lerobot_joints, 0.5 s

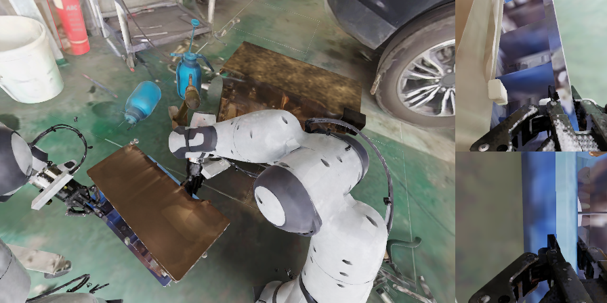R joints 29 23 0 -118 24 115 -38, 377 0 91, -52 13 -84, -63 61 48, 20. L joints 4 21 20 -133 -35 99 13, 327 322 92, -41 -71 -58, -65 67 -36, 16. Camera 3 0 920, 58 -16 -80, -9 -99 14
{"right_j1.pos": 29.4, "right_j2.pos": 23.2, "right_j3.pos": -0.4, "right_j4.pos": -118.1, "right_j5.pos": 23.6, "right_j6.pos": 115.1, "right_j7.pos": -38.0, "right_grip.pos": 23, "left_j1.pos": 4.2, "left_j2.pos": 20.7, "left_j3.pos": 19.9, "left_j4.pos": -133.2, "left_j5.pos": -34.8, "left_j6.pos": 99.2, "left_j7.pos": 13.2, "left_grip.pos": 18}

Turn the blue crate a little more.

{"right_j1.pos": 29.3, "right_j2.pos": 23.3, "right_j3.pos": -0.1, "right_j4.pos": -117.7, "right_j5.pos": 22.6, "right_j6.pos": 114.2, "right_j7.pos": -39.0, "right_grip.pos": 1, "left_j1.pos": 4.4, "left_j2.pos": 20.6, "left_j3.pos": 19.9, "left_j4.pos": -133.2, "left_j5.pos": -35.7, "left_j6.pos": 99.4, "left_j7.pos": 11.8, "left_grip.pos": 0}
